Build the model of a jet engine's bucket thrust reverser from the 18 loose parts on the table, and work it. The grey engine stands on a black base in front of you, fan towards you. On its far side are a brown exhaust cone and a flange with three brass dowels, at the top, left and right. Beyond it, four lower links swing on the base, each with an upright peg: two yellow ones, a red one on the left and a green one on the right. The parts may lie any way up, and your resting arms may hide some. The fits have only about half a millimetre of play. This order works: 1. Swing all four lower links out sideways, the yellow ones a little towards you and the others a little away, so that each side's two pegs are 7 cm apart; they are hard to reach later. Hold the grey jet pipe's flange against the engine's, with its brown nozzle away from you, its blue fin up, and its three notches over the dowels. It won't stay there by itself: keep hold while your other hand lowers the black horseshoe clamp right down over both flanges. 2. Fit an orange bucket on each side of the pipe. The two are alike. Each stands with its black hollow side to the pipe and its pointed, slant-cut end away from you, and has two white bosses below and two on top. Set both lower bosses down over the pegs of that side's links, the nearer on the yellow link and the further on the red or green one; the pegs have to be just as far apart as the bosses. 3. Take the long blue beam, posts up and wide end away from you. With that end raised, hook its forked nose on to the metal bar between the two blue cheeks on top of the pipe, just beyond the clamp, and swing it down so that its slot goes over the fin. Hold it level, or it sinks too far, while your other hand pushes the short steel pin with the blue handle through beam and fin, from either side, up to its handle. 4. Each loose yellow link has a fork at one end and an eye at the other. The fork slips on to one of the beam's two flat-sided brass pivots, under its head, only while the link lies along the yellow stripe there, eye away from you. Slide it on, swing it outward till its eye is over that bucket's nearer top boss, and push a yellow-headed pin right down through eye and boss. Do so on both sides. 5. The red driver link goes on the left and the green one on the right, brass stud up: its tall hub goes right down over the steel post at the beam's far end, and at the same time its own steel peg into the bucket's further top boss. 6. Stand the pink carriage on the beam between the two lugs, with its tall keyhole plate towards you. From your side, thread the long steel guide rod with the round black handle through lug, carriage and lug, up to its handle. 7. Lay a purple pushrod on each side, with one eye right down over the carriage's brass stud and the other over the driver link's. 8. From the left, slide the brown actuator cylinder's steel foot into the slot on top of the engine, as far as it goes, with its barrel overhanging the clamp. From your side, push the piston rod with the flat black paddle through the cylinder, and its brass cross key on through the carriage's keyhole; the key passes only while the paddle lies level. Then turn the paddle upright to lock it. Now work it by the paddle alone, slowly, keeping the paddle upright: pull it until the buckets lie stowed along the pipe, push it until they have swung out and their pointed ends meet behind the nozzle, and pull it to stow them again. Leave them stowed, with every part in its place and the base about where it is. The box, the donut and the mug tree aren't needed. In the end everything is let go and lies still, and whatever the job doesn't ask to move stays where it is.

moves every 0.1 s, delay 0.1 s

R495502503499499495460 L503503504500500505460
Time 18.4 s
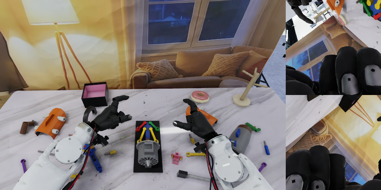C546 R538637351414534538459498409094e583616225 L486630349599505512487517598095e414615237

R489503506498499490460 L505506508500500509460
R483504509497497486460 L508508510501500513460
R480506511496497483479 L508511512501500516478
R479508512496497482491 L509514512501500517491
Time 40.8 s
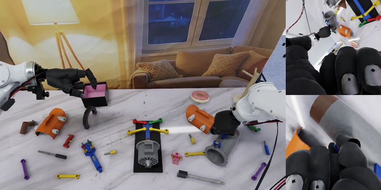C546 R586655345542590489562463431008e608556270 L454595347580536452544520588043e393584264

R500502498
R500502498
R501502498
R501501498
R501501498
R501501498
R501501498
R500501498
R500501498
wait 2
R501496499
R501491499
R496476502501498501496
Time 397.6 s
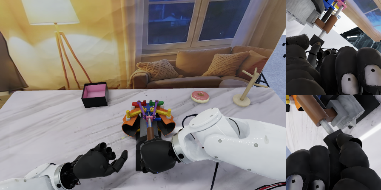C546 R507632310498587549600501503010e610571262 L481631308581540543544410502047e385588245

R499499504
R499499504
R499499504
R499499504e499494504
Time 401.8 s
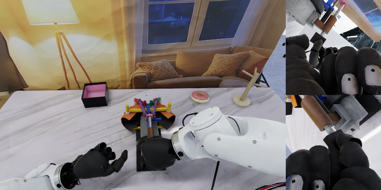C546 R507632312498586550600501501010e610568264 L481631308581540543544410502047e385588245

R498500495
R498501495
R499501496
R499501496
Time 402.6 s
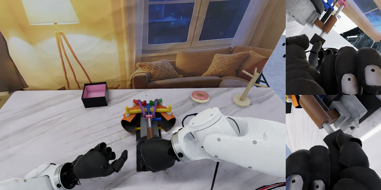C546 R507632311498587550600502502010e610567264 L481631308581540543544410502047e385588245

hold
R501501499500499502494
R502501497501499503494
R503501497
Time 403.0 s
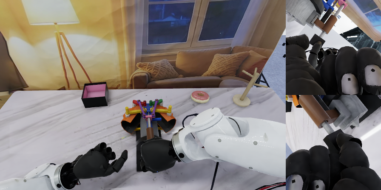C546 R507632310496587550600503503010e611567264 L481631308581540543544410502047e385588245

R501500497
R501500497
R501500497
R501500496
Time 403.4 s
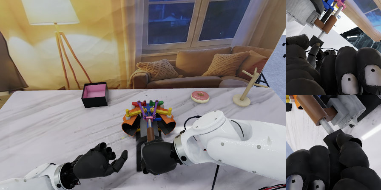C546 R507632309495587550600504503010e612567262 L481631308581540543544410502047e385588245

R501500496
R500500496
R500500497
R501500496
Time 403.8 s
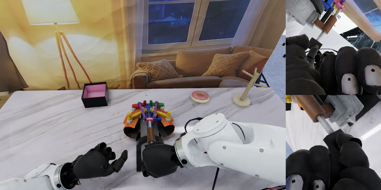C546 R508632307495587550600504503010e612567261 L481631308581540543544410502047e385588245

R501500496
R500500496
R500500496
R501500496
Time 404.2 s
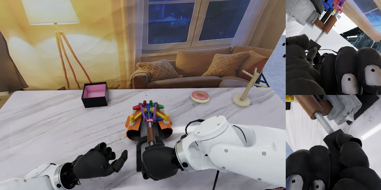C546 R508632305495586550600504503010e613567260 L481631308581540543544410502047e385588245

R500500496
R500500496
R500500496
R500500495
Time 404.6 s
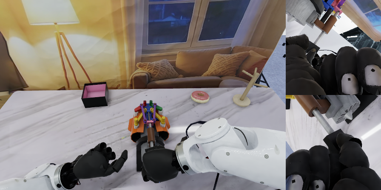C546 R508632303495586550600504503010e613567260 L481631308581540543544410502047e385588245

R500500496
R500500497
hold
hold
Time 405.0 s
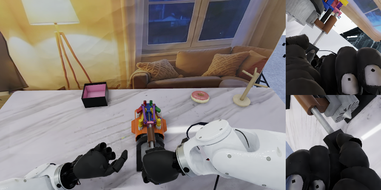C546 R508632303495586550600504503010e614567259 L481631308581540543544410502047e385588245

hold
hold
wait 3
R500500499500500500525
R500500499500500500526
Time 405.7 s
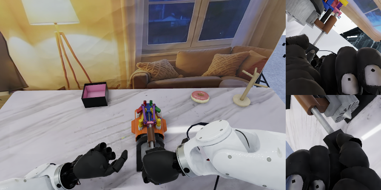C546 R508632302495586551600504503011e614567259 L481631308581540543544410502047e385588245

R500500500500500500516
R502500505
R502500505
R501499503
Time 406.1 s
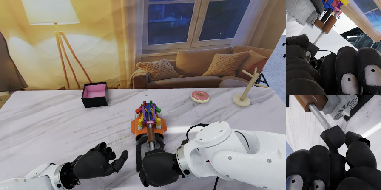C546 R508632301495587550600504503029e614567259 L481631308581540543544410502047e385588245

R500499503
R501494502
R501488502
R501480501
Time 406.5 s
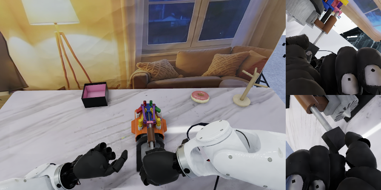C546 R508630302495587550600504503029e614566258 L481631308581540543544410502047e385588245

R501475501
R505467503
R509462504
R519465507
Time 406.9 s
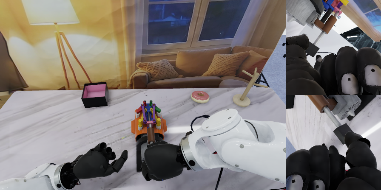C546 R510619302495587549600504503029e616562256 L481631308581540543544410502047e385588245

R527471509
R530481510
R526488508
R521493506
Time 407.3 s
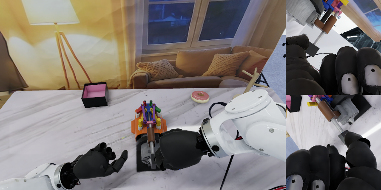C546 R521611305495586550600504503029e620557248 L481631308581540543544410502047e385588245

R517495505
R514496505
R511497504
R509498503
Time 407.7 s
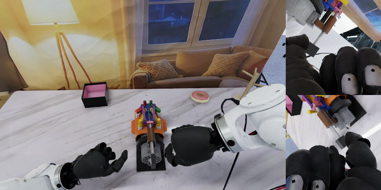C546 R526609306495586550600504503029e622555244 L481631308581540543544410502047e385588245

R508498502
R508498502
R508498502
R508499502
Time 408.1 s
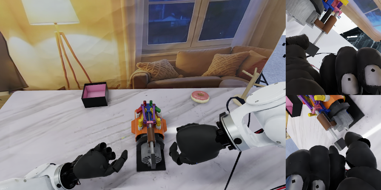C546 R529609307495586550600504503029e623555242 L481631308581540543544410502047e385588245

R505499502
R502499501
hold
hold
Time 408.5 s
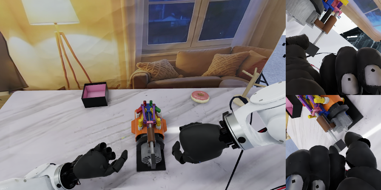C546 R531608307495586550600504503029e623554241 L481631308581540543544410502047e385588245

hold
hold
hold
hold
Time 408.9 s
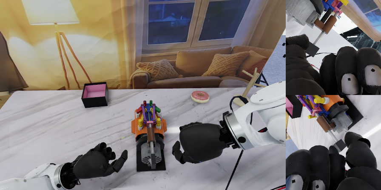C546 R531608307495586550600504503029e623554241 L481631308581540543544410502047e385588245

hold
hold
hold
hold
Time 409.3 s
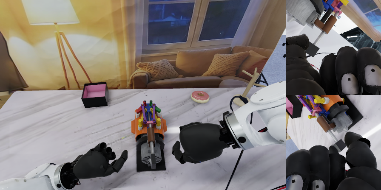C546 R531608307495586550600504503029e623554241 L481631308581540543544410502047e385588245

hold
hold
hold
hold
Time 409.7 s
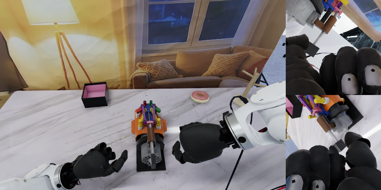C546 R531608307495586550600504503029e623554241 L481631308581540543544410502047e385588245

done
